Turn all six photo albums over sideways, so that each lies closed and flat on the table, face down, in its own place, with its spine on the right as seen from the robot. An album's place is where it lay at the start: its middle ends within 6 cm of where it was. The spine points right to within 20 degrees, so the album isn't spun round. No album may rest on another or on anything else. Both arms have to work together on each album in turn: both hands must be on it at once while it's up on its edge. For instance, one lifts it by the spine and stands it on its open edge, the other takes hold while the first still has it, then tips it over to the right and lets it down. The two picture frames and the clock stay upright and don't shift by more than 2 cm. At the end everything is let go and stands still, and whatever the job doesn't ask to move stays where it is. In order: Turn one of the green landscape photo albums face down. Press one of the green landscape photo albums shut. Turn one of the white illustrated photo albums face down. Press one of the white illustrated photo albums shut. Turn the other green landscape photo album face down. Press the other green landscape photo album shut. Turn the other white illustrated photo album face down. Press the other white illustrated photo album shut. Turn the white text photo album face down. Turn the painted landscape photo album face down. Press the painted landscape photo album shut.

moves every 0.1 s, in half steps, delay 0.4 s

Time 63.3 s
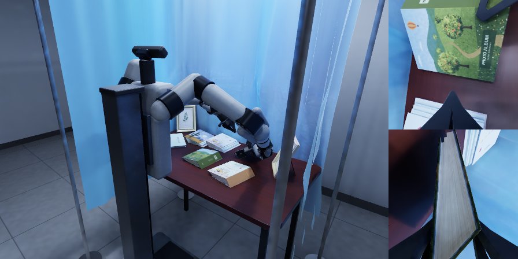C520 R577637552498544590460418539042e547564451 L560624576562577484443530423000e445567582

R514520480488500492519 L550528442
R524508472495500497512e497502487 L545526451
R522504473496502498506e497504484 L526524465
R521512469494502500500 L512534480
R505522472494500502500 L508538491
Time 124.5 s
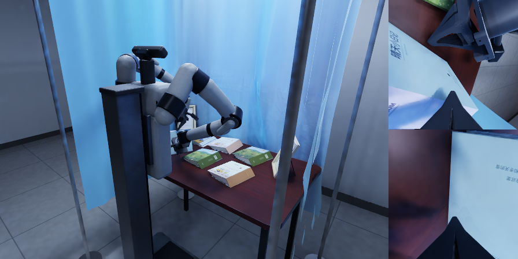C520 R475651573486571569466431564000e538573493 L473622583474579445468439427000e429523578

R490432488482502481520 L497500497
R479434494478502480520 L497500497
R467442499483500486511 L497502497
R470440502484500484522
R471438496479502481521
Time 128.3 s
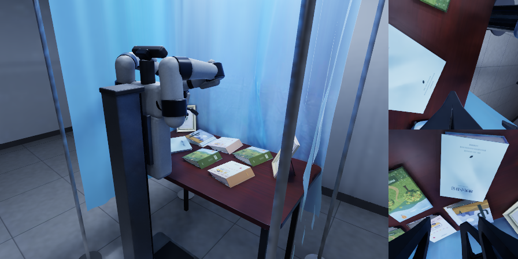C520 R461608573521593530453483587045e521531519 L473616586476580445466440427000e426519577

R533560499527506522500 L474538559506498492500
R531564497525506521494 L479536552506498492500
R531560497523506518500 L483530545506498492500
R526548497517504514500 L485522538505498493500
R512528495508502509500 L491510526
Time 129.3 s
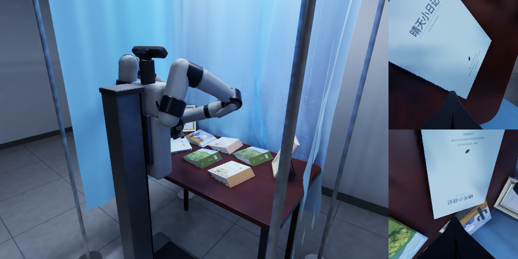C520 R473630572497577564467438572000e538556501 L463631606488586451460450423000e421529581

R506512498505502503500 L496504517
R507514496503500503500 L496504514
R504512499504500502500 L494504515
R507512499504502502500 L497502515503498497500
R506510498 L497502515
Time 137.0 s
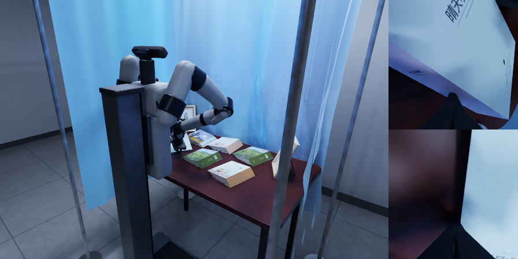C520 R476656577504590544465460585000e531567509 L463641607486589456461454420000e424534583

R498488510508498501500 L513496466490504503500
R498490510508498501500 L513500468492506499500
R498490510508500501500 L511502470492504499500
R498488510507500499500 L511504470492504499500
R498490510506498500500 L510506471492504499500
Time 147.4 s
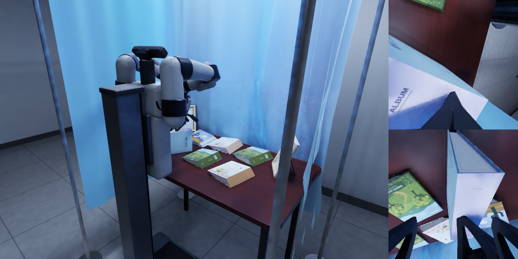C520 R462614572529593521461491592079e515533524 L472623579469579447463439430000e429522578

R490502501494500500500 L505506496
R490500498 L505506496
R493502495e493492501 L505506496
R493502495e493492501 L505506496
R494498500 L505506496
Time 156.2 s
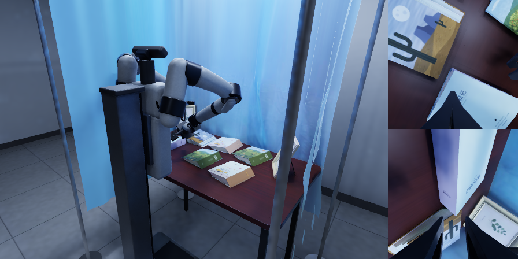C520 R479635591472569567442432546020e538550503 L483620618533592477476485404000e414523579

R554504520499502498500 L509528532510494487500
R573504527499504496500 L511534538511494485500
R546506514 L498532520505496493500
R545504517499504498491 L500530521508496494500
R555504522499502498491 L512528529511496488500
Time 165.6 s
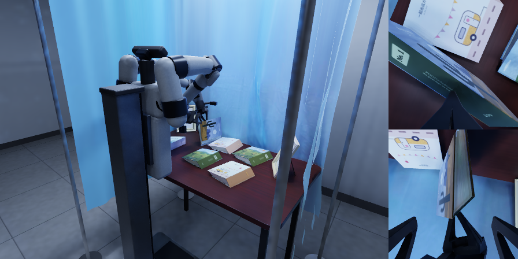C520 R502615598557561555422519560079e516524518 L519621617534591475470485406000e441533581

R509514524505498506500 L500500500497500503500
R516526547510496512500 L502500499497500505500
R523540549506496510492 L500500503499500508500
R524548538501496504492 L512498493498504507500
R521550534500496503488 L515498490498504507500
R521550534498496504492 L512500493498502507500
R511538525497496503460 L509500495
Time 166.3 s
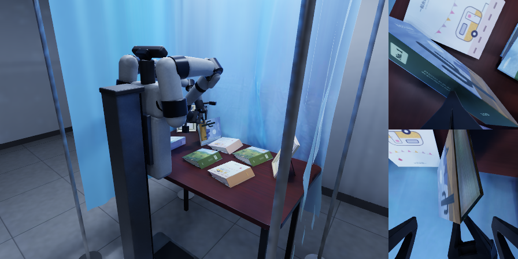C520 R506616603556560557422514561079e517526519 L518621618533591474472483405000e441533581

R502524514498496501460 L507500496
R490514506498496501471 L505502496
R489514499497496503482 L505502493
R482514497497494503485 L508504491
R485514497497496503486 L508504491
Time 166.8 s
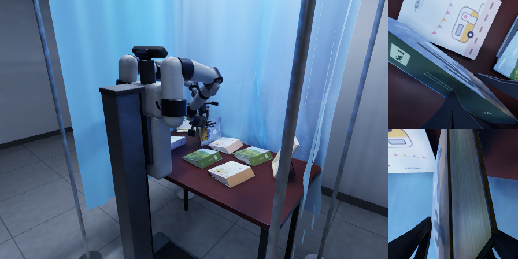C520 R516625612556560557423512563048e518536522 L520620617527592471472479406000e446533579

R483514496497496503486 L508504491
R483514496497496503490 L508502491
R479500497504494515490 L507492489
R475488498515492527490 L505484488
R472488500520490533490 L502486490
R471488506521492532490 L500494494
R468494509521492532490 L496470501
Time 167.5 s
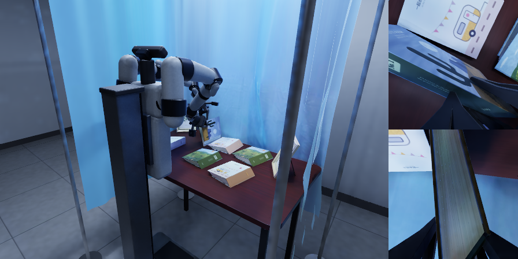C520 R516625613556559558423512562035e518537522 L519621617527592472473480406000e446533579

R470500507521492532490 L491442508
R470504507521492532490 L480432520502502496500
R478508505521492532490 L467440536506500492500
R488512505520494530490 L448468547509500489500
R485514504520496530490 L439490549508500488500
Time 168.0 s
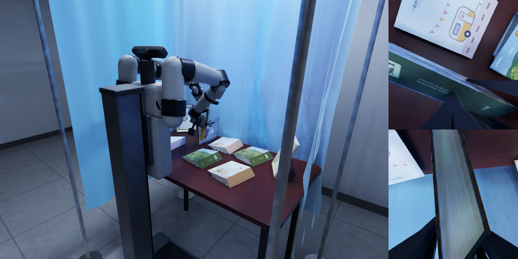C520 R514624613539560570421483559035e526539516 L519617616526592471471479407000e444531579

R481516505520496530490 L436500549510500487500
R481518505519494531490 L438502550511500485500
R484518509519494531490 L442512546511500483500
R488520510519496531490 L447522542514500480500
R485528510519496531490 L453534532516500481500
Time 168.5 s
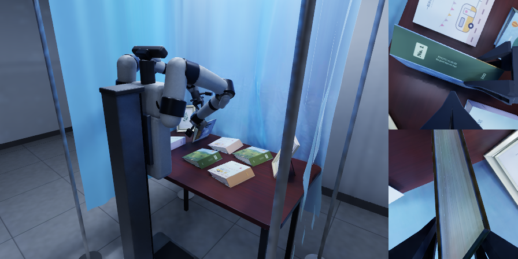C520 R510626614520554581427453549034e532549512 L510606624534591475468486406000e434525579

R478532511519496531490 L461538525514500483500
R475546511517496533490 L471542519514500483500
R471556512517494533490 L474546516514500483500
R471546503504494515515 L475550511516500484500
R476532497490496495515 L475552511516498484500
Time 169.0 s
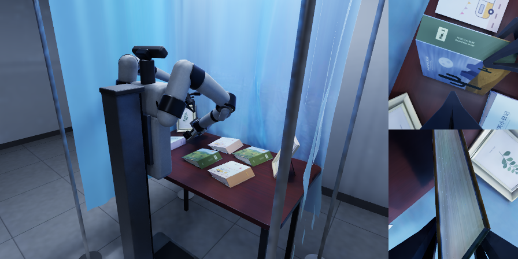C520 R506631617504542591440428536034e533563509 L499609635549586485466503406000e421527581

R482518500490496485526 L482560507514498486500
R488502510494498484517e492498509 L485572504512500487500
R494510508494498484524 L492580499508500494500
R494518502493498485516 L497580500
R506506495495500491520 L514574491
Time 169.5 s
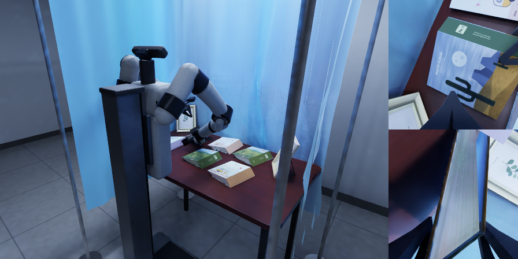C520 R504643617498539592448421533050e530574508 L495620639563578497469522407000e415534583

R512492490500498497513 L522562489
R515486493503498500507 L514542491
R521494490 L510534494
R515494490 L515530496
R512494493 L517526496
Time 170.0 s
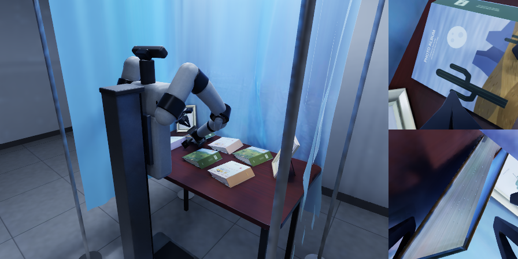C520 R504646617502545589439430537086e529574510 L492638640566575501471527408000e418545585

R506496495 L512518493
R502494496 L507514496
R502494496 L505512503
R505498493 L505512503
R505498493 L505514496
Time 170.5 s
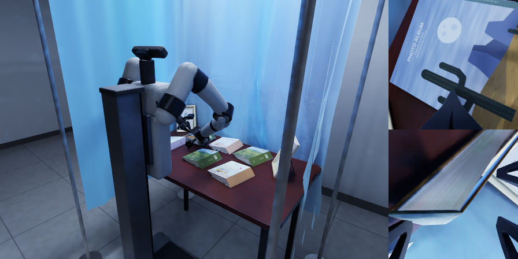C520 R509645615504544590438431537089e531572508 L494647638566576501471527408000e421551586

R499496496 L504508499
R497496497 L506502500
R502498496 L504502502
R503500495 L504504499
R503498495 L504506499
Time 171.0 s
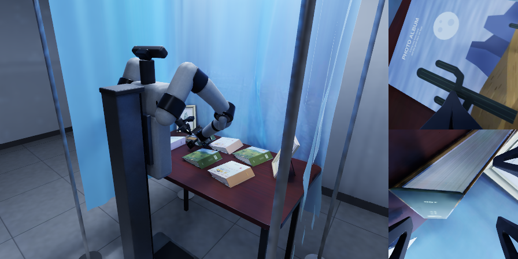C520 R512645614504544590438430537089e532571507 L495651638565576501471526408000e423554586

R497496497 L504504499
R494496500 L503504497
R493498501 L503504495
R494498500 L503504495
R494498500 L503504495
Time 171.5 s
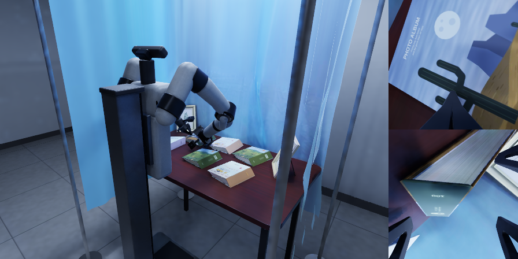C520 R513645613504544590438430536089e533571506 L495651638566575501471527408000e423555586

R493498501 L503504497
R493498501 L505504496
R494498500 L502504496
R494498500 L502504496
R493498501 L502504496
R493498501 L502504496
R493498501 L502504496
R493498501 L502504496
R494498500 L502502496
R494498500 L502502496
L503502497
hold
L503502497
R498468491498500501477 L493460495502500499514
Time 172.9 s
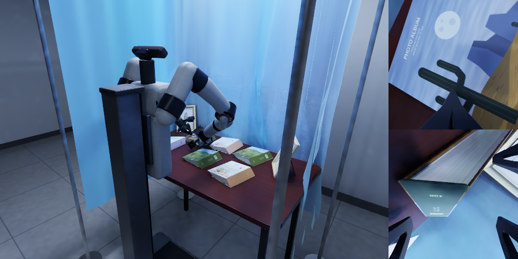C520 R513644613503544590438430536089e534570505 L495651638566575502471527408000e423555586

R500434484500500500477 L483418496500500500507
R509420482500502497489 L485414504500500497523
R515428477 L479430531504496499517
R512436471 L482454515503498500511
R511458483 L489480496
R513458481500502497524 L492476499497498500523
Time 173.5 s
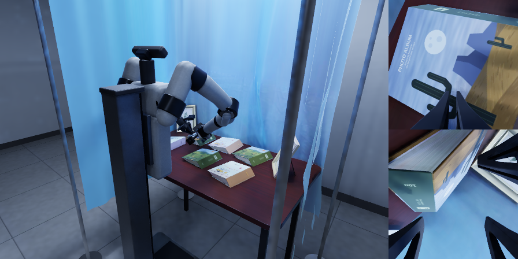C520 R511635611500543590439428534065e536565503 L496644634567574499469527409010e420550586

R508456475499502498524 L485470504498498501523
R508452475499502498513 L486466509500498500512
R512466487 L491474508
R510488494 L488476502500498500522
R507502496 L487472500500500500522
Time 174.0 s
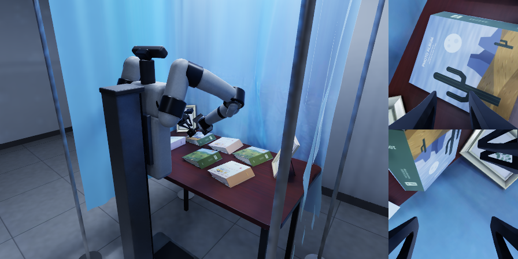C520 R512622607501543590439429535077e541554498 L494636636567574501470528409034e417544585

R505504496 L487466506500498500512
R505504496 L490474506
R505504496 L491482502500498500523
R503504497 L492484499499500498523
R503504497 L490482503500500500512
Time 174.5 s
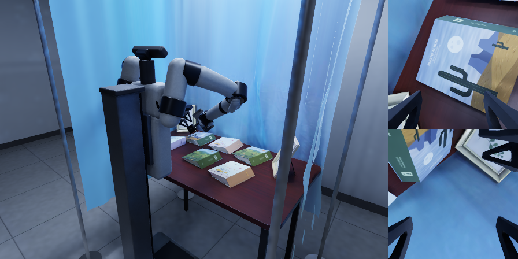C520 R512615604501543590439429535089e542548495 L492631636567574501469528409065e414539584

L491482505
L494482502
L493484501
L491484502
L491486502
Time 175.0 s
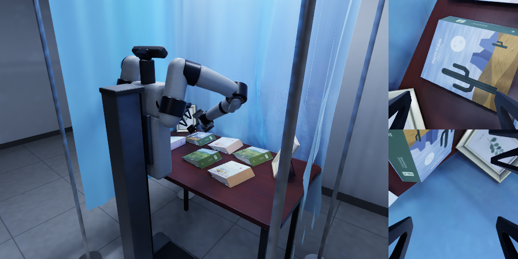C520 R512615603501543590439429535089e542548494 L490627637567574502470529409088e412537583

L494490502
L494494502
L494496502
L494496502
L494494502
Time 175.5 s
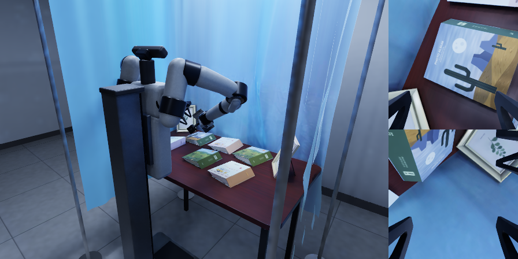C520 R512616603502544590439429536089e542548494 L490624637567574501469529409088e411535583

L494496502
L498496501
hold
hold
hold
hold
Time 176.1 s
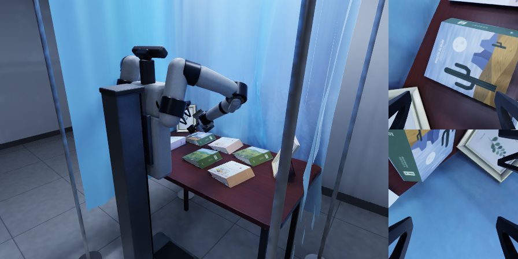C520 R512616603502544590439429536089e542548494 L490624637567574502470529409088e411535583

hold
hold
hold
hold
hold
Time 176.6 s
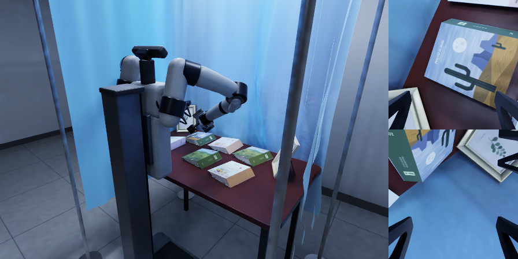C520 R512616603502544590439429536089e542548494 L490624637567574502470529409088e411534582

hold
hold
hold
hold
hold
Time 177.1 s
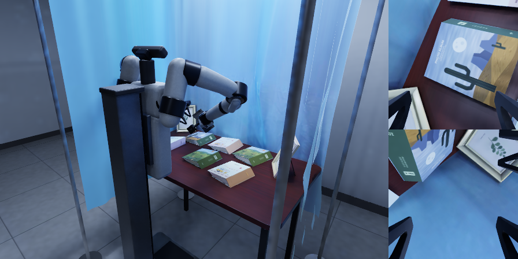C520 R512616603502544590439429536089e542548494 L490624637567574502470529409088e411534582

done
